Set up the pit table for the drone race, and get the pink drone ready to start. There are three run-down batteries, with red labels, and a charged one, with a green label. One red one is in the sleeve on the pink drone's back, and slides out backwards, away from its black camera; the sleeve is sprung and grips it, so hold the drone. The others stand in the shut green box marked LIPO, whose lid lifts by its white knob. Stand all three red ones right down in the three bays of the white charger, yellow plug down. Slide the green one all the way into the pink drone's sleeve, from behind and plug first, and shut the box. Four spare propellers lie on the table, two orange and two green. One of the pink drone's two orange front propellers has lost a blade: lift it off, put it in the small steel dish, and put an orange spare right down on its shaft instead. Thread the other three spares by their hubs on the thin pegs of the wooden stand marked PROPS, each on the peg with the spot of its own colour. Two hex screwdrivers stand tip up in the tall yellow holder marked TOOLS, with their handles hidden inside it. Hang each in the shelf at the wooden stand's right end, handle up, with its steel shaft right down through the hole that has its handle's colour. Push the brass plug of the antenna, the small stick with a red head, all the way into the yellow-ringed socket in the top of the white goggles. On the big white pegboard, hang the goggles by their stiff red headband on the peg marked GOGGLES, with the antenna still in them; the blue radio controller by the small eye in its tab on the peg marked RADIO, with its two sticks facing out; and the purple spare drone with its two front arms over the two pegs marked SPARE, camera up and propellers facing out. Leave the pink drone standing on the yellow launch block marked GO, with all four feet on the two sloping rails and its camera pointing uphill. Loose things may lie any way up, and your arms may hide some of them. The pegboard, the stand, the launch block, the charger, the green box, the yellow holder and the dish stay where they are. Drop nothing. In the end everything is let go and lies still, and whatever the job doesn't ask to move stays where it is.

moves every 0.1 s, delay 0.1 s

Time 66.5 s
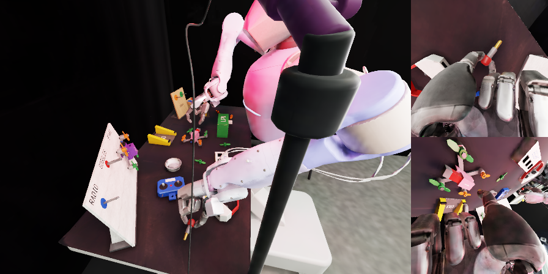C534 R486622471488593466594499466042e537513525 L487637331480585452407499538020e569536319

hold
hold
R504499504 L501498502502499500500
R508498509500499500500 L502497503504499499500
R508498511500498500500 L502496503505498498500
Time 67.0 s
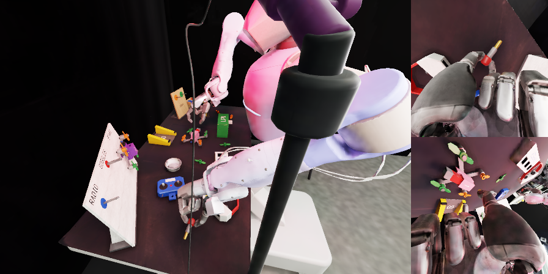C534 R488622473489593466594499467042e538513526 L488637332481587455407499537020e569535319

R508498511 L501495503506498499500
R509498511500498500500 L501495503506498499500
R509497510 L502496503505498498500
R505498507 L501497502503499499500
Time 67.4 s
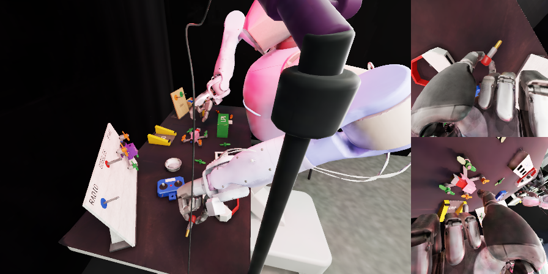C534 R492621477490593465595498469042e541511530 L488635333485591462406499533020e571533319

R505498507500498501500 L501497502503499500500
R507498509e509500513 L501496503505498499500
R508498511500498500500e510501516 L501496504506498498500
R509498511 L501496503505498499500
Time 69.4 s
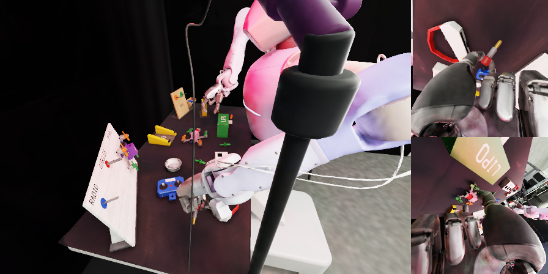C534 R509618498494593465598499482041e560507548 L492627340497600496402498519020e574529319

R505499507e510501508 L500497502503499500500
R506501506500499500500e510503508 L501497502503499500500
R508501509500498500500 L502497504505498499500
R509501511 L502497504506497499500
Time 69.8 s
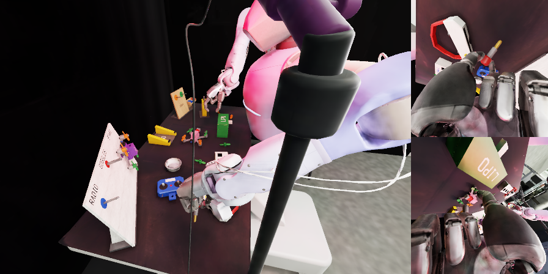C534 R512619500495593464599499485041e564507550 L492626341498600502401498517020e575529319

R509501511501498500500 L502497503506497499500
R509501510 L502496503506498499500
R507501509500498500500 L501497503505498499500
R507502509 L501497503505498499500
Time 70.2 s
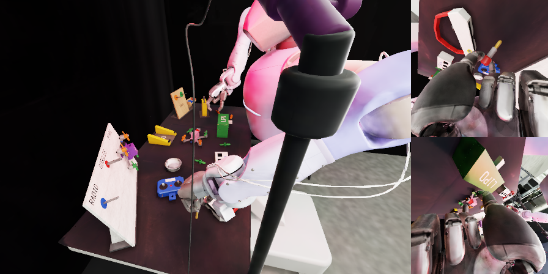C534 R516619505497594465599499488041e567506551 L493625343500599511401498513020e576528319

R508503510500498500500 L502497504506497500500
R508503510 L502498504507497500500
R508502511500499501500 L503498505507497499500
R508502511500498501500 L503498504506497499500
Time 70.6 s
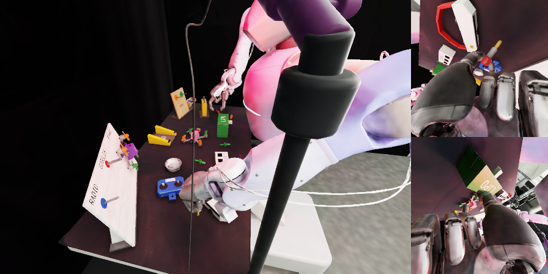C534 R520621510498594465600499490041e569506552 L494624345500598521400498508020e576528319

R505502507 L502498503504498500500
R505503507 L502499503504498500500
R507504509500498500500 L502499504506497500500
R508505510 L502499504507496500500
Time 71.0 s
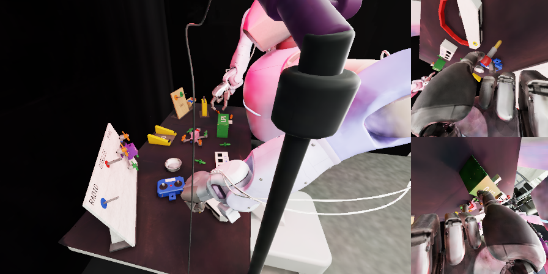C534 R523622513499594465600499493041e570507553 L495623346499596529400498503020e576528319

R508505510500498501500 L503499504506496500500
R507504509 L503499504505497500500
R507505509500499500500 L502499504506497500500
R507505509500498500500 L502500505506496500500
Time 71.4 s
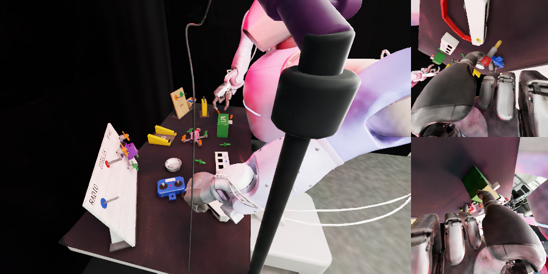C534 R526624517499594465600499495041e571508554 L496623348497593537400498497020e577527319

R508505510 L503501505506496501500
R508506510500498501500 L503500505506496501500
R507505508 L503500504506496500500
R507505508500499500500 L502501504505496501500
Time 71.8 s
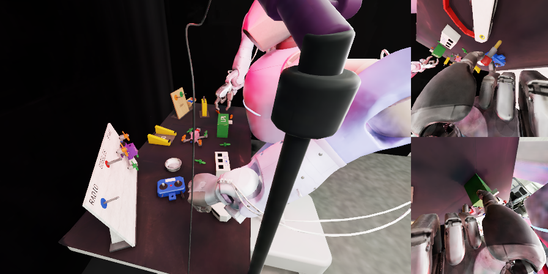C534 R530626521500593465600499497041e573510556 L497623350493589545400497491020e577528319

R507506510500498500500 L502502504505496501500
R508507510e508507506 L503502505506496501500
R508507509501498500500e509507507 L503502505506496501500
R508507509 L503502505506496501500
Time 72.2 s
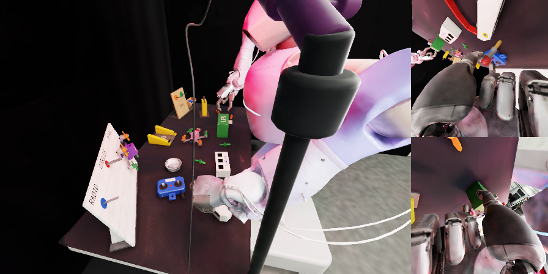C534 R532629524501594465600499500041e574511557 L497623352489586551401497485020e577528319

R505504507 L502501504504497501500
R505504507500499501500 L502501504504497501500
R507506509500498501500 L502502504505496501500
R508507509 L503502505505496501500
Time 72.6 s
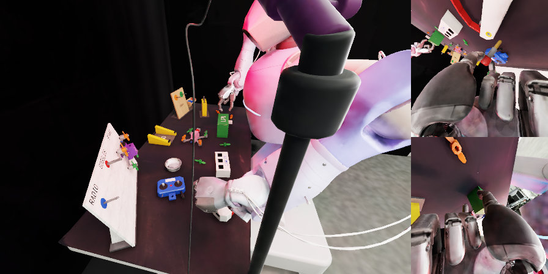C534 R536632528501594465600499502041e576513559 L498624353484581556402496478020e576529319

R508506509500498500500 L502502505505496501500
R508506509 L502502505506495501500
R505504506e510506505 L502502504504497501500
R505504506500499501500e511506506 L502502504503498501500
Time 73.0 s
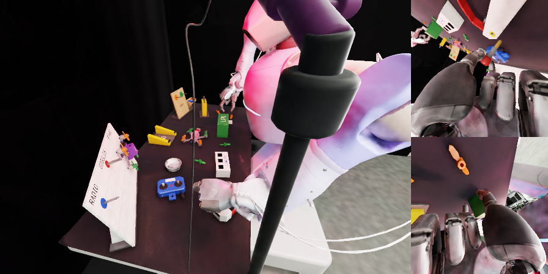C534 R539634531502594465600499504041e578516560 L499625355480577561404496472020e575530319

R506505508500498500500 L502501504504496501500
R507505508 L502501504505496501500
R506505507 L502502504504497501500
R505505506500499501500 L502502503504497501500
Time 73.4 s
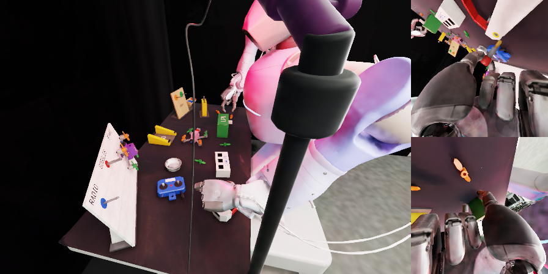C534 R541636534503594465600499506041e580518562 L500625357475572564406497467020e574531319

R505504506 L502501503504498500500
R505503506500499500500 L502501503503498500500
R504503504e508504503 L501501503502498501500
R503503504e509505503 L501501503502498501500
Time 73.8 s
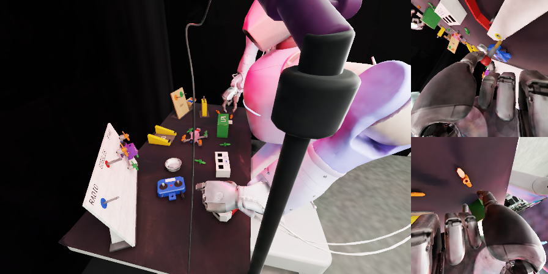C534 R543637536503594465600499507041e581519562 L500626357473570566407498464020e574532319

R503503504500499500500 L501501502
R503502504 L501501502502499500500
R503502503 L501500502502499501500
R503502503 L501501502502499501500
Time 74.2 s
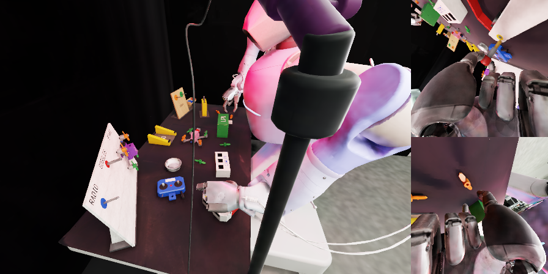C534 R544638538504594465600499508041e583520563 L501626358470567568408498462020e574533318

R502502503 L501501501502498500500e504504499
R502502503500499501500 L501500501e505504499
R502502503 L499499501501499501500
R502502503 L500501501502499501500
